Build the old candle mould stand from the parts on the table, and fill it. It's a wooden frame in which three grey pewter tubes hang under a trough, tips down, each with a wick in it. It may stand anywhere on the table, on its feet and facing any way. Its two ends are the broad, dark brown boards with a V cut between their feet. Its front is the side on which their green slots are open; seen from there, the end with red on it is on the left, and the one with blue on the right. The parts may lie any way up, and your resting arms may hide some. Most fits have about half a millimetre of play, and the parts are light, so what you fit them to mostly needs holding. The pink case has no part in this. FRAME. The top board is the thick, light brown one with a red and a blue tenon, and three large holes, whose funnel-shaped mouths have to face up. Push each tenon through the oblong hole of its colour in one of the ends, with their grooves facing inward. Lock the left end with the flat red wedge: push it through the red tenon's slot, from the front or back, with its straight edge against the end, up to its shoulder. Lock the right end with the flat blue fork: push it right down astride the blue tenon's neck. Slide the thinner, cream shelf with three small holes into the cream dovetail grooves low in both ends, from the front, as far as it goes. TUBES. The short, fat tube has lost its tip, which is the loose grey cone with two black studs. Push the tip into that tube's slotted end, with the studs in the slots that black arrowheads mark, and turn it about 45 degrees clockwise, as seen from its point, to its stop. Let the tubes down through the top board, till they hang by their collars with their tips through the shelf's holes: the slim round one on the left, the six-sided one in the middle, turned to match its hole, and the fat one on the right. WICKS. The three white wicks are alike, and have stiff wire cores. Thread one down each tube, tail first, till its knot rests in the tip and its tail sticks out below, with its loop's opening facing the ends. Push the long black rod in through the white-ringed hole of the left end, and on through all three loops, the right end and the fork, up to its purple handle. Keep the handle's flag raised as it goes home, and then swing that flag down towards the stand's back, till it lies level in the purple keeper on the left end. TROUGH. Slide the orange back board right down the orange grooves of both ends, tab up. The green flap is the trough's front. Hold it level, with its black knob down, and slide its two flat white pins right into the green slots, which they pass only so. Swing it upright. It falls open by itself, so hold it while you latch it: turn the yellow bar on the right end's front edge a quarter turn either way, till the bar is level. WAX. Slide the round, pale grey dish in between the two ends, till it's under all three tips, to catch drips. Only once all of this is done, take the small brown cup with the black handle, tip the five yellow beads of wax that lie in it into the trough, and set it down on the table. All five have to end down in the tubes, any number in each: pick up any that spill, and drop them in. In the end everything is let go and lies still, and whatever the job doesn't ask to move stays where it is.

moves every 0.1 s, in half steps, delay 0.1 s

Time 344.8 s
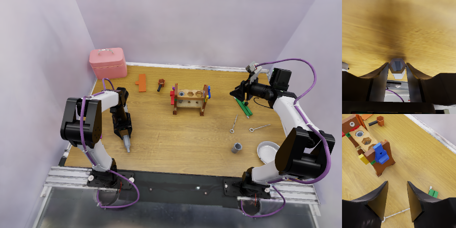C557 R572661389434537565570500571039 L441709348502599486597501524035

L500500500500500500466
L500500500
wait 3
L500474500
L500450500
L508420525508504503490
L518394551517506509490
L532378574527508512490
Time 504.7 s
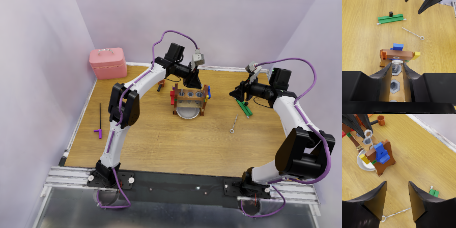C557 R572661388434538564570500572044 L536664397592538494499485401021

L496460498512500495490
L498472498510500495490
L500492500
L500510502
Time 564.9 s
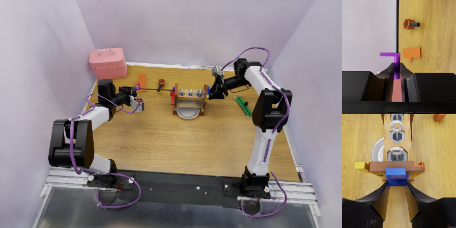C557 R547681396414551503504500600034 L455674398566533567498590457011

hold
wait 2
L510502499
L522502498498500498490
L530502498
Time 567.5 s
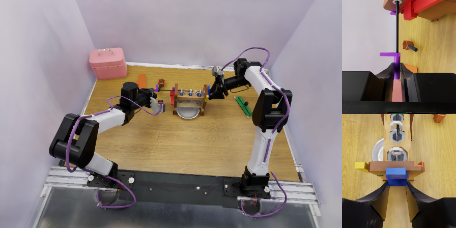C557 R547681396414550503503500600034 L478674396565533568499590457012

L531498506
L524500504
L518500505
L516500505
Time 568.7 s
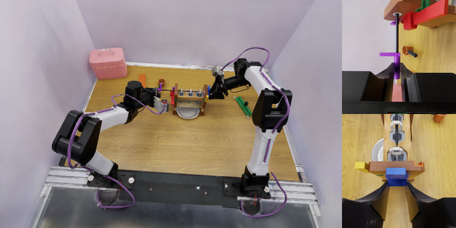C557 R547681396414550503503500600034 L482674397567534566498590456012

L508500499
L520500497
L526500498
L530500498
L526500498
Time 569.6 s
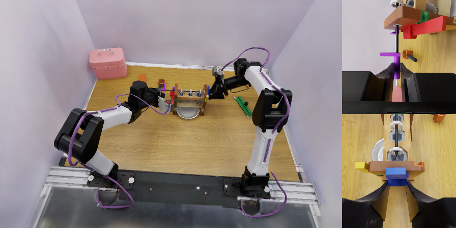C557 R547681396414550503503500600034 L487674397567534566497590456012

L516500499
L510500499
L506500498
L504500500
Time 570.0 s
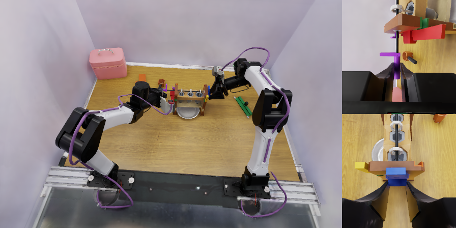C557 R547681396414550503503500600034 L489674397567534567498590456012

L504500500
L504500500
hold
hold
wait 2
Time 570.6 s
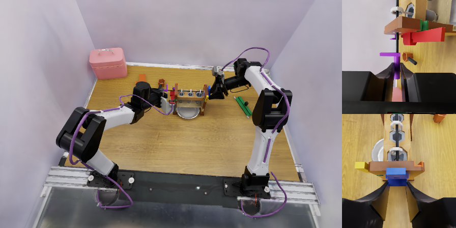C557 R547681396414550503503500600034 L490674397566533567498590457012

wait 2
L512500497502502498490
L524498496502506498490
L534498494502506498490
L538496493
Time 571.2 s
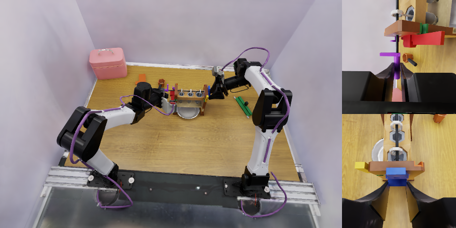C557 R547681396414550503503500600034 L491674397567533567499590457012

L540496493
L540496495
L542496495
L540496495
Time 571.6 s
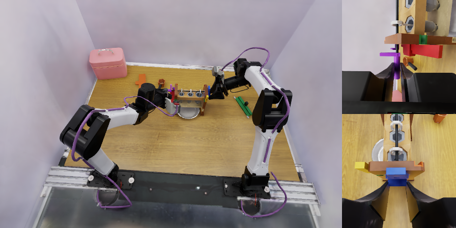C557 R547681396414550503503500600034 L495674396567532567499591458011

L536494493498508498490
L531492492498508498490
L527492490498510496490
L527490488498512496490
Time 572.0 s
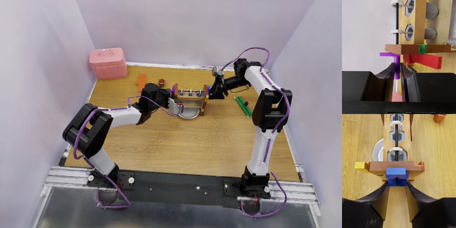C557 R547681396414550503503500600034 L498674396567532567499591458011

L527490488498512496490
L525490488500512496490
L520492493498510498490
L516494495498506498490
L510494497
L506496500498504500490
L502498502498502500490
L498498504498500502490
L498498504
L498498504
L500498504
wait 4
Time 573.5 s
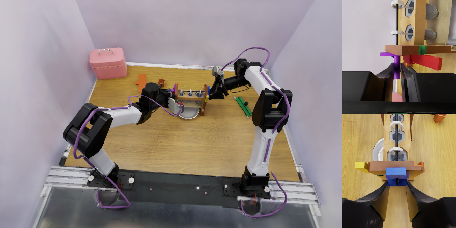C557 R547681396414550503503500600034 L499674396567532567499590457012

hold
hold
hold
L500500500488500501490
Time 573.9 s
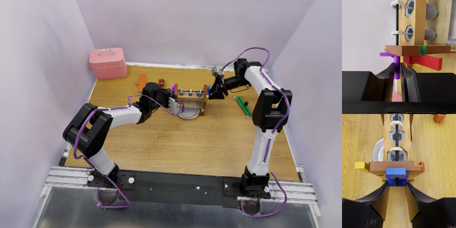C557 R547681396414550503503500600034 L499674396567533567499590457011

L500498500474500500490
L500500500464500501490
L500500496458502499490
L500500494456502499490
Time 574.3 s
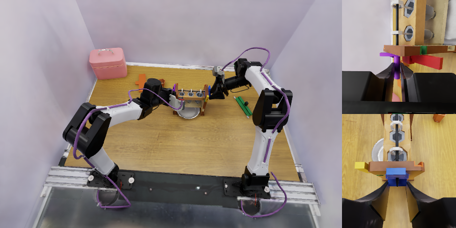C557 R548681396414550503504500600034 L499674397566541563498585447011

L500500494456502499490
L500500494454502499490
L500500494454502499490
L499500492454502497490
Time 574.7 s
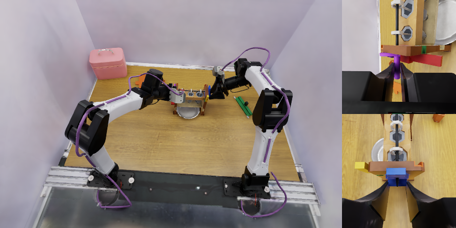C557 R548681396414550503504500600034 L499674397566554552497571430011

L497500492456502497490
L497500492454502497490
L497500490454502497490
L497500490452502498490
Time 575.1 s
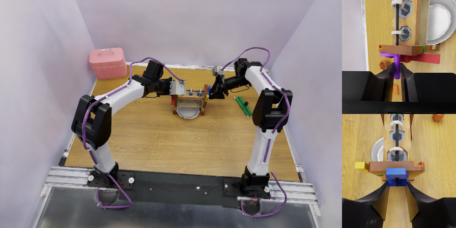C557 R548681397414550504504500600034 L499674398565565539496554416011

L499500490452500498490
L497500490452500498490
L497500490452500498490
L497500488452500496490
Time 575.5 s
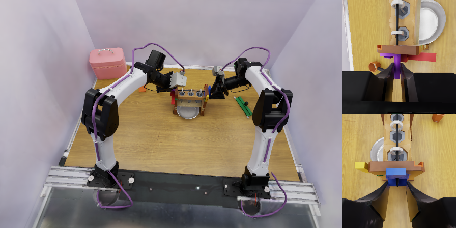C557 R548681397414550504504500600034 L500674398565573523496534406011

L497500488452500496490
L497500488452500496490
L497500488452500498490
L497500488454500497490
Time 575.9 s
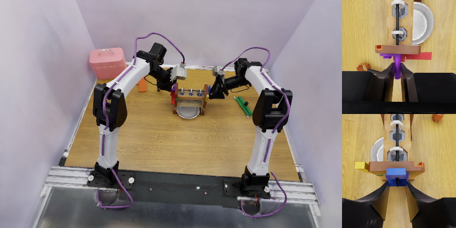C557 R548681397414551504504500600034 L500674399564576509496515401011

L497500488458498495490
L499500484476500496490
R498498498 L501500484494500494490
R498500496 L503500484
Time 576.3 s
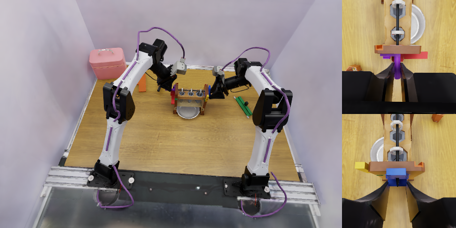C557 R548681397414551504504499600034 L500674399563577495496497400011

R498498498 L501500484
L503500486496500496490
L501500488496500496490
L501500486494500496490
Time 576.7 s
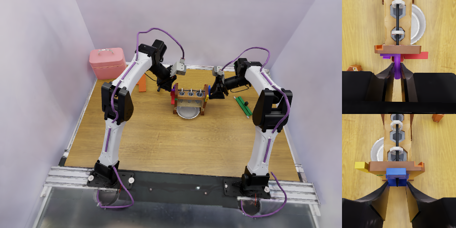C557 R548681397414551504504500600034 L499674399564577497496499400011

L501498486494500496490
L503500486494500496490
L503498486494500496490
L503500488494500496490
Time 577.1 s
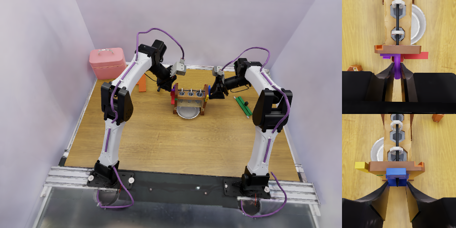C557 R548681397414551504504500600034 L499674399564577497496500400011

L501498488494500496490
L501500488494500498490
L503498490494500498490
L501500490
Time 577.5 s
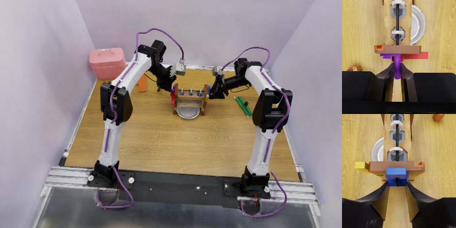C557 R548681396414551503504500600034 L499674398565576497496499400011

L499500492
L499500492
L500500494
L500500494
L500500494
L500500496
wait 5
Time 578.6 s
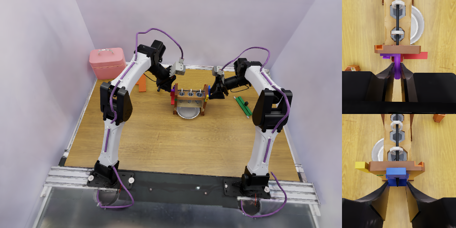C557 R547680396414551503504500600034 L499674398565576496497498400011

hold
R500502502502502500519 L500498500500500500527
R500502502502502500519 L500500500500500500527
R500502502502500500518 L500500502502500500524
R506508500 L499502516508500503500
R514512499497502492500 L497502520512500503500
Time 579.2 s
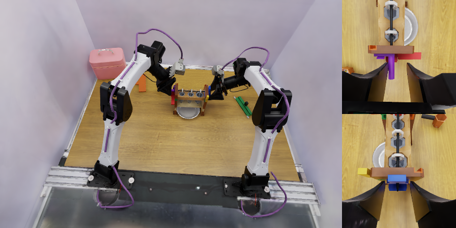C557 R546679396412548502503500600051 L500673395567574492497492400037

R514512499499502492500 L497502520512500503500
R514512499499502492500 L495506518510500505500
R512512501499502492500 L495506516510500505500
R512510499499502492500 L495506512508500505500
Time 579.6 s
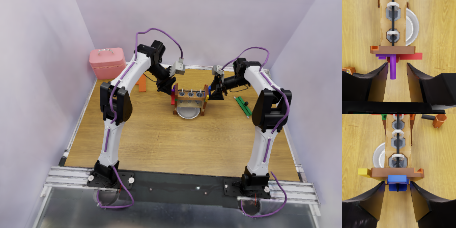C557 R546679396412548502503500600051 L500673396567574493497494400037

R510508499500502494500 L497504510506500504500
R506506500 L498504504
hold
R502496502
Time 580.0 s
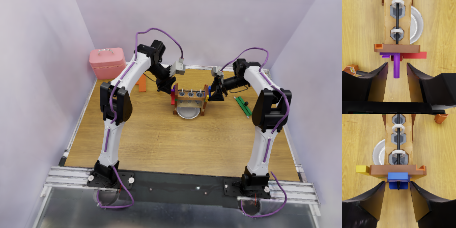C557 R546681396414550502503501600051 L499674398565576496498497400037

R500494500
R500494500 L500502496
R500494500 L500502496
R500496500 L502500496
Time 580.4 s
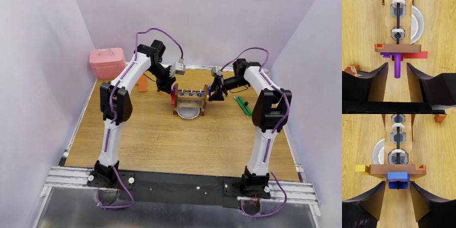C557 R547681396414551503503500600051 L499674398565576496497498400037

L500500496
L500500496
L500500496
hold
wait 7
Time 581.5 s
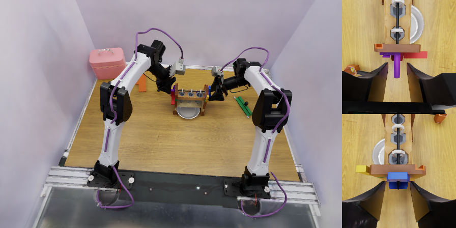C557 R547681396414551503503500600051 L499674398565576496497497400037

hold
hold
R510494501 L476494502
R522490500 L450488506
R528484500 L422480508
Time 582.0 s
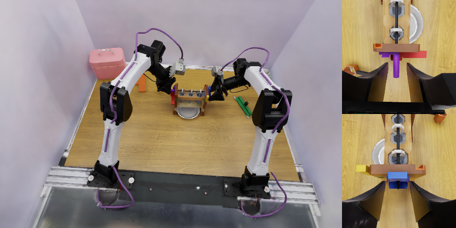C557 R547681396414551503503500600051 L499674397565576496497497400037

R528480500 L404470507
R518486499 L414466508
R516488495 L429466517510486497500
R518490495 L444468528518476497500
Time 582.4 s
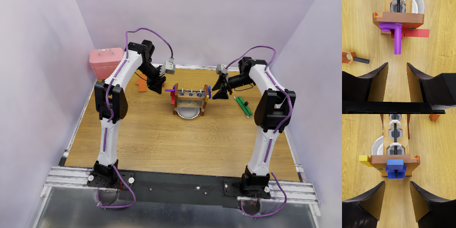C557 R552678396414551505505499600051 L486675399563577494499494400037

R538480497498510498500 L455474537524464496500
R556476500496524496500 L460476555530454496500
R558474496496536496500 L463482567534446494527
R554464496500544496500 L467486573536442493527
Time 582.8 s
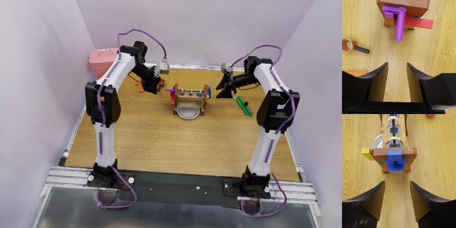C557 R557675396414551509511500599051 L480675398564577504510497401041

R542462499506548496500 L467486571535440489520
R539466507508550497500 L467476573537438487500
R537474511508552501500 L465470569539438481500
R541476515506554506500 L465466565539436479500
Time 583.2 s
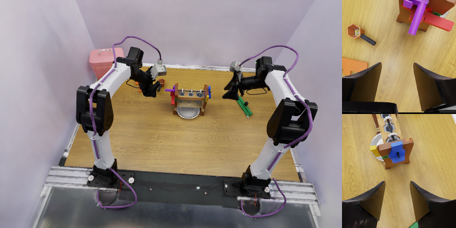C557 R563668391419551528532500595051 L477679400562575525532505405064

R539476513509554509500 L467466563540438477500
R537470513511554511500 L469466562540438477500
R535466507513552515500 L469472568540438477500
R533462506515550519500 L469476570540436477500
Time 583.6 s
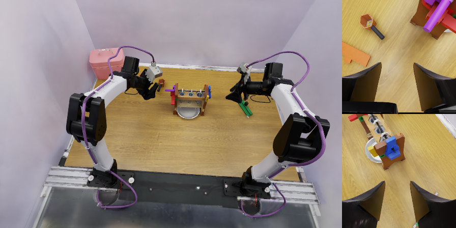C557 R568665387425546548554501584051 L474682402558567546554510417064

R527470514513538513500 L469480574542436477500
R520480525511526507500 L469480574543436479500
R516488533508514501500 L468476577545434479500
R514504529504510500500 L471472574545434479500
